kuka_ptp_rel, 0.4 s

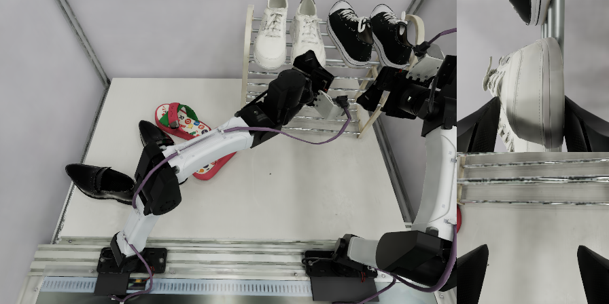R joints -20 75 88 -48 -24 1, 349 -354 339, 84 14 -53, 1 -97 -25, 78. L joints -57 125 119 4 -17 90, 430 -182 386, 77 -63 -1, 0 1 -100, 50. Camera -119 15 861, 51 1 -86, 2 -100 -1

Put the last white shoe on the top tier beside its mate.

R: PTP_REL {A1 4.56, A2 -1.47, A3 0.67, A4 1.77, A5 9.56, A6 17.77}
R: GRIP(84.3)
L: PTP_REL {A1 0.01, A2 -0.51, A3 -3.05, A4 2.75, A5 -0.13, A6 -0.04}
L: GRIP(84.2)
